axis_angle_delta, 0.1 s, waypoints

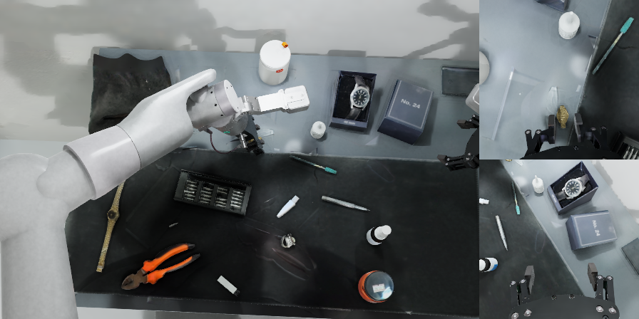R 460 -391 202, 29 50 -82, 86 -50 0, 71. L 505 -31 55, 11 -33 -94, -95 -31 0, 26. Camera 142 -10 1208, 26 1 -97, 4 -100 0

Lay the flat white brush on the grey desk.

right position: 0.0 0.0 0.0; rotation: 0.69 -0.36 -0.63 0.6
left position: 0.1 0.0 0.1; rotation: 0.06 -0.99 0.09 0.3; gripper: 2.6
